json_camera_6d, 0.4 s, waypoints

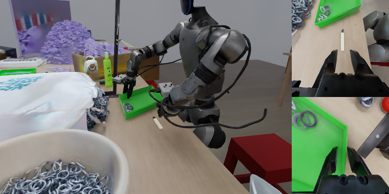R -102 -4 1089, -21 97 14, -71 -25 66, 24. L 68 64 751, -18 40 90, 97 -9 24, 32. Camera 406, 0 -93 -36
{"right": {"position": [-0.102, -0.004, 1.089], "rotation": [-0.673, -0.036, -0.739, -0.711, -0.247, 0.659], "gripper": 0.024}, "left": {"position": [0.068, 0.064, 0.751], "rotation": [-0.181, -0.910, 0.373, 0.966, -0.094, 0.239], "gripper": 0.032}}

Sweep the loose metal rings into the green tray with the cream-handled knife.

{"right": {"position": [-0.098, -0.042, 1.082], "rotation": [-0.668, -0.042, -0.743, -0.711, -0.259, 0.654], "gripper": 0.024}, "left": {"position": [0.068, 0.064, 0.750], "rotation": [-0.183, -0.909, 0.375, 0.966, -0.096, 0.240], "gripper": 0.032}}
